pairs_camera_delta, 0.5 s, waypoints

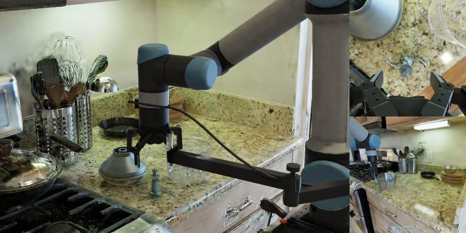R -51 118 1371, 1 95 30, 99 -4 11, 76. Camera 620, 0 -95 -30

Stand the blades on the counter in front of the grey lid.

position x=-1 y=-33 z=-10 rotation rx=+0.3 ry=+0.0 rz=+0.1 grip=+9
